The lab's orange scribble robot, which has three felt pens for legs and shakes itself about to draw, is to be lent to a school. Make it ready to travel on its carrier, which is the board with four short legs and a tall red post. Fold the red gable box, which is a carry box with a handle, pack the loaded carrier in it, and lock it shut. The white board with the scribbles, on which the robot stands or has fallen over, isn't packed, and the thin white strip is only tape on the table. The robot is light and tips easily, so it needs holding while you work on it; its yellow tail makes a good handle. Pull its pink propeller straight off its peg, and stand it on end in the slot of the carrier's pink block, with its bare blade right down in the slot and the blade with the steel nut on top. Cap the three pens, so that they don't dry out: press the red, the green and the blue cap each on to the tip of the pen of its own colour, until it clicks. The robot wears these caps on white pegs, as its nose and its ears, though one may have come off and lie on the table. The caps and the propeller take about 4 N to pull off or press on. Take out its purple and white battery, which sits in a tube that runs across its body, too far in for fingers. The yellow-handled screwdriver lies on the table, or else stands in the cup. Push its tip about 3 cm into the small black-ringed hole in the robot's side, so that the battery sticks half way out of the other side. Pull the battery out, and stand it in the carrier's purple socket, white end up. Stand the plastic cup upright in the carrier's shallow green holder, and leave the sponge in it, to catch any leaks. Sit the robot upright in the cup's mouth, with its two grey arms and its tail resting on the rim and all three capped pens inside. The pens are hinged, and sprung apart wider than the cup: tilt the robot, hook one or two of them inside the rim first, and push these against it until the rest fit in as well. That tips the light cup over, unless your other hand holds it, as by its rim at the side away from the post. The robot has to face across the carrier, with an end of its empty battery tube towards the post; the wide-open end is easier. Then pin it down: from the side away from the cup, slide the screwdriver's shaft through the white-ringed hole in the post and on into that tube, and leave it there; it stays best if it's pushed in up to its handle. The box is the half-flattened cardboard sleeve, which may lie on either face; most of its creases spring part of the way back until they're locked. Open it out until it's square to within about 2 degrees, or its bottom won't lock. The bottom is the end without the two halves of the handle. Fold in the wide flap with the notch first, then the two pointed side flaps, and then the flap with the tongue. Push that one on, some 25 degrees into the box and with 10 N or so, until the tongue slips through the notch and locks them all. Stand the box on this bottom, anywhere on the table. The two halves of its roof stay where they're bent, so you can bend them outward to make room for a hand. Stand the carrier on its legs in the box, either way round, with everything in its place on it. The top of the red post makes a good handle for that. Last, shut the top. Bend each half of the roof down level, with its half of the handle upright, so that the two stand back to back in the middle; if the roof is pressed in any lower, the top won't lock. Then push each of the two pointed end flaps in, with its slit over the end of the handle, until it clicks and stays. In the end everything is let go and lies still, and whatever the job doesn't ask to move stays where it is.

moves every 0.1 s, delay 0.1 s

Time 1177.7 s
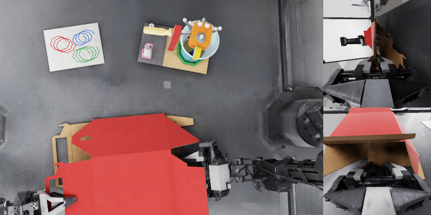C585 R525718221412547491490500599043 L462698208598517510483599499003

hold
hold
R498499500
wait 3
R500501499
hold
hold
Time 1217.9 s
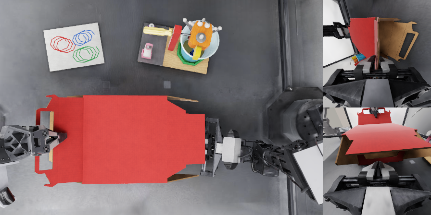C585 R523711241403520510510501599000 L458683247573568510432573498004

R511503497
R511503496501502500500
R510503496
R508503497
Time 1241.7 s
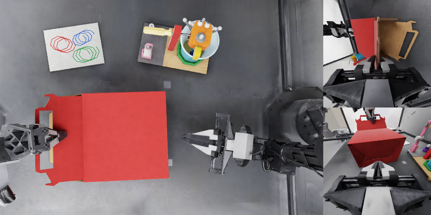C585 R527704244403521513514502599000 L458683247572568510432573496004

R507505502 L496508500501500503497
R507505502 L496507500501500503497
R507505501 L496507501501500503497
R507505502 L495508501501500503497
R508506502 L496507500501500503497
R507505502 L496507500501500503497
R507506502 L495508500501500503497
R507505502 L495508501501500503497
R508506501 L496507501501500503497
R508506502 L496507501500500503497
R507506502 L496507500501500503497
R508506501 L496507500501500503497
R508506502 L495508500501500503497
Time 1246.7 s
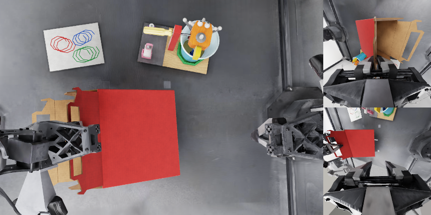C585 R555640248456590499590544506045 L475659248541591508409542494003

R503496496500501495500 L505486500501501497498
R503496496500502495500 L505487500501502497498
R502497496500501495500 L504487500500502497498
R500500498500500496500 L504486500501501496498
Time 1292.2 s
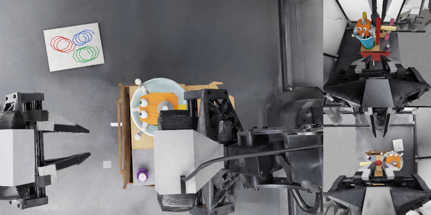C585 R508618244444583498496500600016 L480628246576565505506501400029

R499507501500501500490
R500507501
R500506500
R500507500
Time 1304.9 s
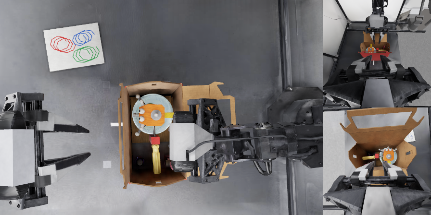C585 R516663246442582498499501600026 L480628246576565505506501400029

R518469496
R519466496
R519467497498501501500 L500500500502503501500
R519468498496504501500 L502502500504506502500
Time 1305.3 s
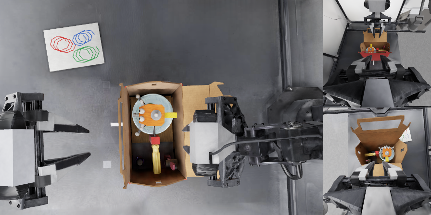C585 R522653246442581498499502600026 L480628246576565504505501400029

R517473498491509501500 L503503501508511503500
R514478499488512501500 L505504503511514504500
R513484500487514501500 L506503503512516505500
R512487501486515502500 L506503502512516505500
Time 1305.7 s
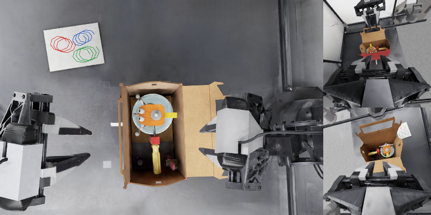C585 R528644245440580495511514598026 L480629246574568500489513401029

R512490502486515502500 L506504502511516506500
R512493502487515501500 L506504502511516506500
R513499502487515500500 L506504503511515505500
R513502502487515499500 L505503502512516505500
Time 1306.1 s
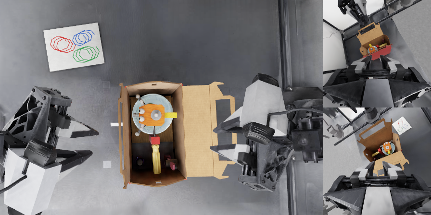C585 R532639246435576493529533590026 L482631246568573496466526410029

R513504503486515499500 L505503502512516505500
R512506502487515499500 L505504502512516505500
R512508502487515499505 L506503503511516505500
R512510502487514500505 L506503503511516506500
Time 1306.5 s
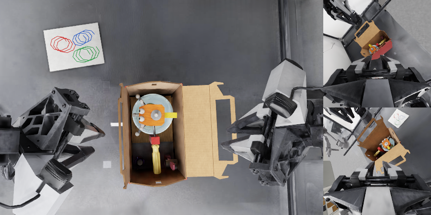C585 R537638247433573493545549575027 L483632246562578494446537425029

R512512503487514500500 L505503503511515506505
R512514503487515499500 L505504502511516505505
R512516502487515499500 L505503502512516505500
R511518502488514499500 L505503503512516505500
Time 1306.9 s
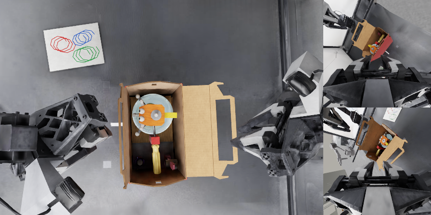C585 R542639248429570493556563554031 L485634246555584494428543445033

R511521503488514499500 L504503502512516505500
R511522502488514499500 L504503501512516505500
R510524502488513499500 L504503501511515505500
R509523502491511499500 L504503499510514505500
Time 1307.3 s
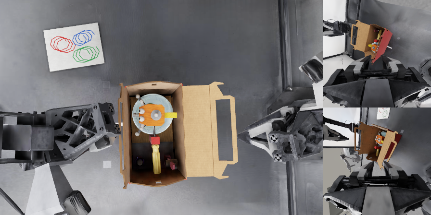C585 R546643249426567494563571532031 L486636248549587497418545465033

R507520501493509498500 L503502499508511504500
R506518500495506498505 L502501499506509503500
R504517500497504497505 L501500499504507502500
R503516500497504497500 L501501498504506502500
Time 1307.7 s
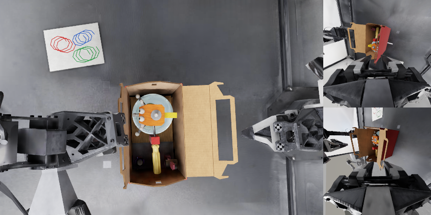C585 R549648250424565496564576512034 L487637248543590500411543484033

R503515500497504497500 L501500499504506502500
R503516499498503498500 L501500498504506502500
R503516500498503497500 L501500499504506502500
R501513499499501497500 L501500498502504501500
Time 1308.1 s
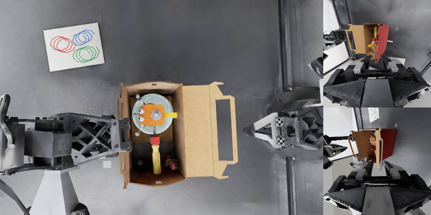C585 R551650250424564497564576503035 L488637248541591502409541493033

R500511500501500497500 L500499498
R499509500502500497500 L500498498
R499508500502499497500 L500498498
R499508499502498496500 L500499498
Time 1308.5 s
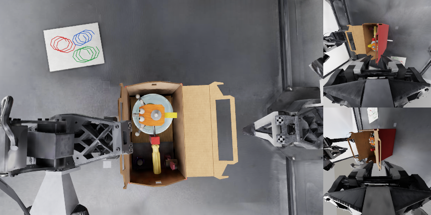C585 R551651250423564497564577501035 L488638248540591502409540496033

R499509499502499496500 L499499498
R499508500502499496500 L499499498
R499508500502499496500 L500499498
R499508500502499496500 L500499498
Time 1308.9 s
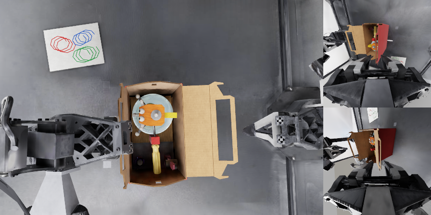C585 R551651250423564497564577500035 L488637248540591502409540496034

R498508500502499497500 L499499498
R498508500502499497500 L500499498
R499508500502499496500 L499500498
R499509500503499496500
R499509500502499496500 L500499498
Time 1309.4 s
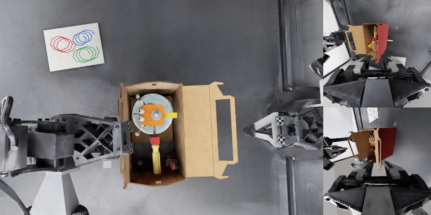C585 R551651250423564497564577500035 L488637248540591502409540496034

R499508500502498496500 L500499498
R499508500502499496500 L499499498
R499508501502499496500 L499499498
R499508500502499496500 L500499498
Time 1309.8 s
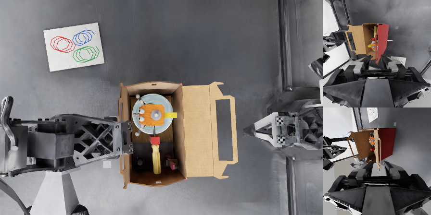C585 R551651250423564497564577501035 L488637248540591502409540496034

R498508500502499497500 L500499498
R498508500503499497500 L499499498
R498507500502499497500 L499499498
R499509500502499496500
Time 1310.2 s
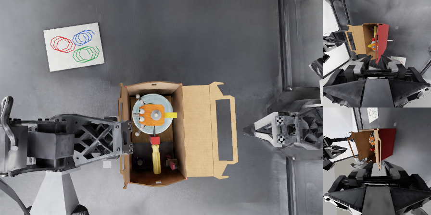C585 R551651250423564497564577501035 L488637248540591502409540496034

R499509500502499496500 L500499498
R499509500503499496500
R499509500503499496500
R499509499502498496500
R499509499502498496500
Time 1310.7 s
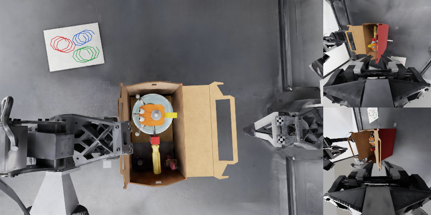C585 R551651250423564497564577501035 L488637248540591502409541496034

R499509500502499496500
R499508501502499496500
R499508501502499496500
R499508501502499496500
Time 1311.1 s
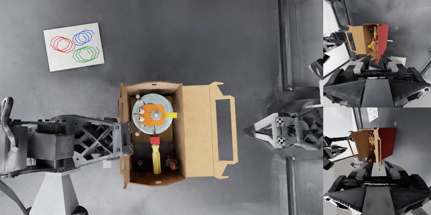C585 R551651250423564496564577501035 L488637248540591502409540496034

R498508501502499497500
R498508500502499497500
R494513500503499497500 L502506500
R491517501503499496500 L505512500
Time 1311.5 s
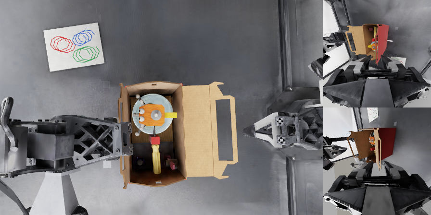C585 R551651250423564496564577501035 L488637248541591502409541496034

R488521501502499496500 L506518500
R487523501502499496500 L506521500
R486523501502500496500 L506523500
R487524501502500496500 L507523500
